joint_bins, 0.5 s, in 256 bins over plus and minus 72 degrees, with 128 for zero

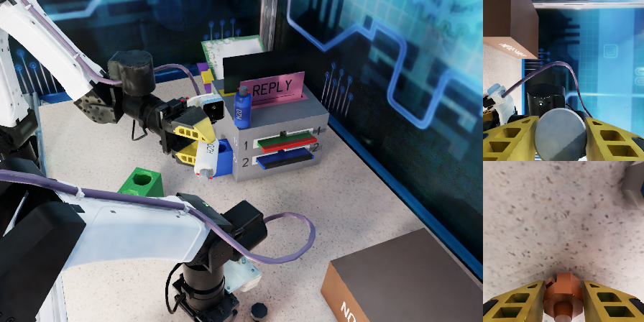R joints 20 96 54 -47 0 0, 256 -211 15, 1 0 -100, 35 -94 0, 26. L joints -36 96 44 52 29 -91, 329 -36 226, 42 -91 0, 1 1 100, 33. Camera 160 -514 658, 32 67 -67, 91 -41 3

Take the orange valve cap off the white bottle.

128 126 130 124 128 128 116 128 128 128 128 128 128 0
